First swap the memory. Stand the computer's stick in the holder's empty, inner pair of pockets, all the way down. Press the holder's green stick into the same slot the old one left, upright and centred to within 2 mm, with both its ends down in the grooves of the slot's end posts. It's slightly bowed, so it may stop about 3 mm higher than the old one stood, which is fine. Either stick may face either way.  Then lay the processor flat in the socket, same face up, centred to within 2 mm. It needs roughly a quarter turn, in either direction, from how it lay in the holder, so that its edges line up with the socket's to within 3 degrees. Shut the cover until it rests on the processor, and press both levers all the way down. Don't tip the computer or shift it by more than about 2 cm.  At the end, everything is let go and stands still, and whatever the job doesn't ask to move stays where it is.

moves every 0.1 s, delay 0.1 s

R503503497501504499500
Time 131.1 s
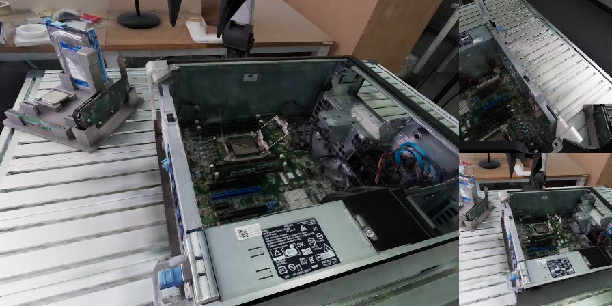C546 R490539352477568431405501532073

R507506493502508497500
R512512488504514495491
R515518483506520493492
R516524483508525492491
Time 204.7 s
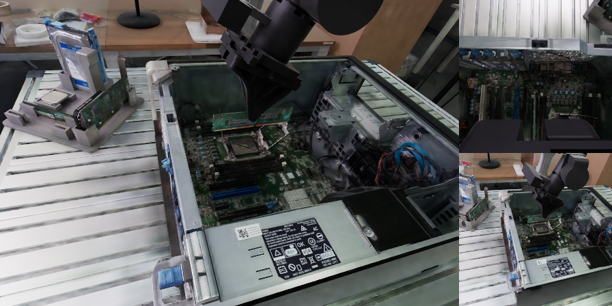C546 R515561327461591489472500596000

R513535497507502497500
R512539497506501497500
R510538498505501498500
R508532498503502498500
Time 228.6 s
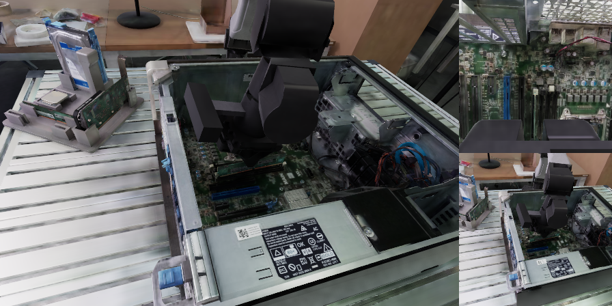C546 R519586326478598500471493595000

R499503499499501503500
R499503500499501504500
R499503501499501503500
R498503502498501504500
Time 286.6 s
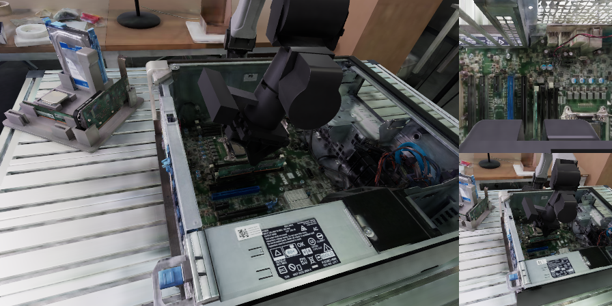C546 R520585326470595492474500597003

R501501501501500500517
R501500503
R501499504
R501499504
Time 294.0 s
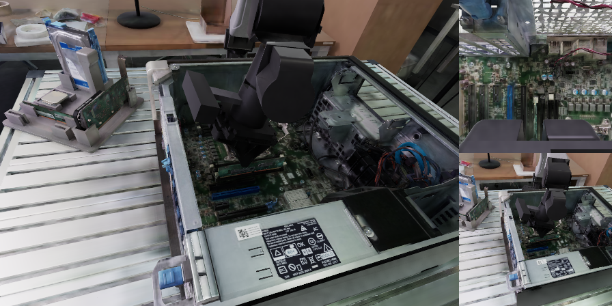C546 R516586325474596488473505596000

R498504500
R498504500
R498504500
R498504500
R499504500
R499505500
R499506500
R499506500
R499506500
R499506500
R499506500
R499506500
R499506500
R499506500
R499506500
R499506500
R499506500500501501522
R499506500500501501522
R499505500501501501519
R499496500
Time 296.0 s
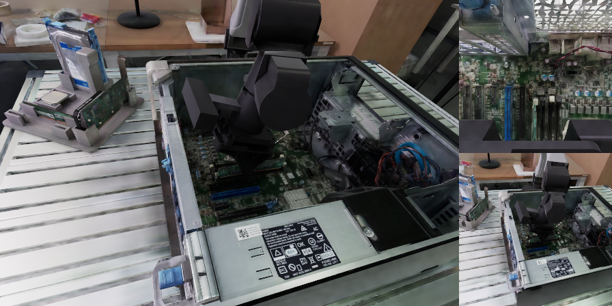C546 R516590326474596490473503596024

R499489498
R499488498
R499488498
R499489498
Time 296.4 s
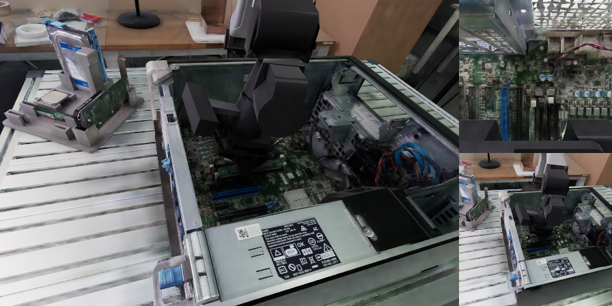C546 R516590326474596490473502596023

R499491498
R500493500
R500494500
R500494499
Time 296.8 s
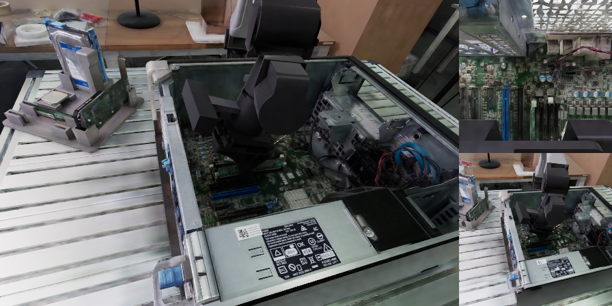C546 R516589325473596490473502596023

R501495499
R501498499
hold
hold
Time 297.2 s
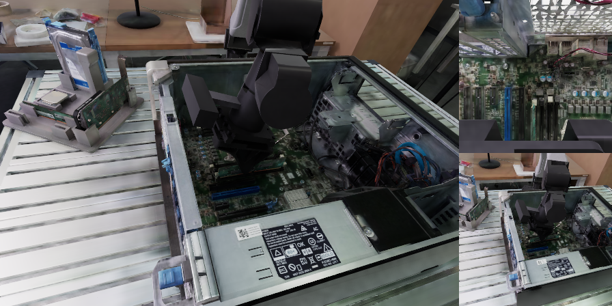C546 R516587325473596489474504596023

hold
R501489499
R502477499
R503461500499498500500
R503453504499497501500
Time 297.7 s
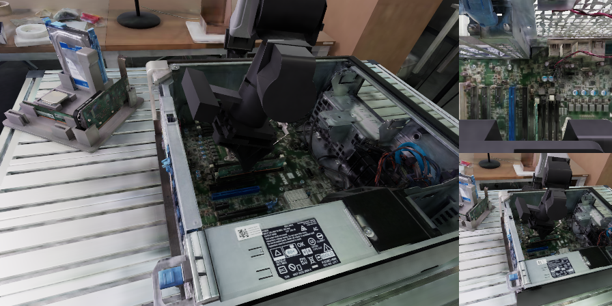C546 R516581323473595487474506596023

R499443512499494503500
R497436517499491505500
R490434522499487507505
R483436525499485509505
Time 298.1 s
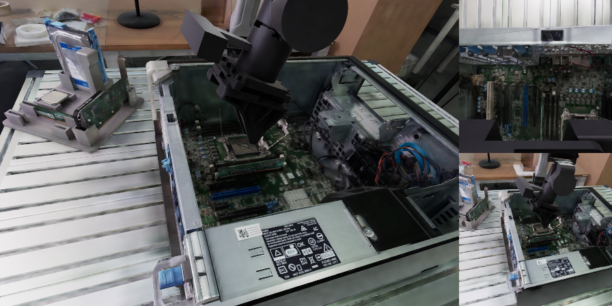C546 R515560324471593478469512594024

R473454526502485509507
R465471525504486508500
R458484523506488508500
R468496516507490506500
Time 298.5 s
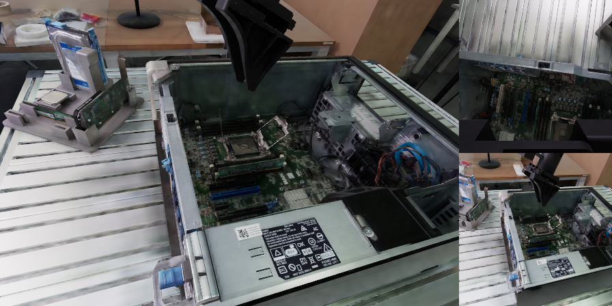C546 R506545330468590471458514590030

R470501514506490505500
R468504513505490504500
R462504514505489504500
R469504510503491503500
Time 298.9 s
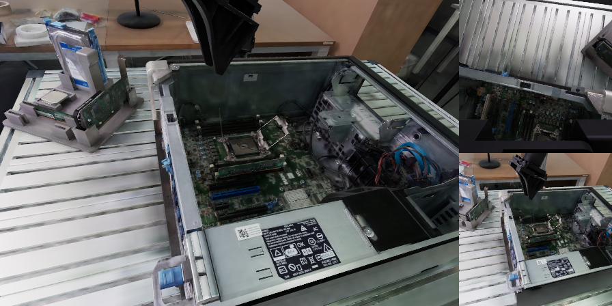C546 R495543335465590473453508588030

R469506507502491503508
R469508506502489502508
R464508506503488502505
R471507504502490501500
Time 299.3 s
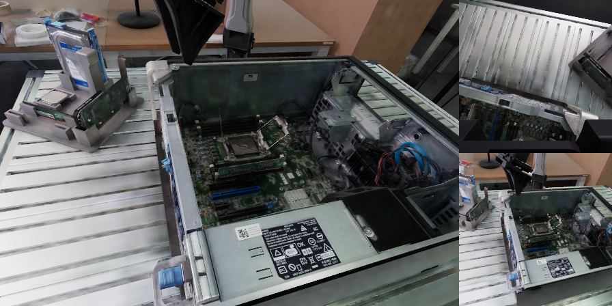C546 R484543338463589473448505586038

R469507504502491502500
R469508505502489502500
R464508506502489502500
R471508505502490502500
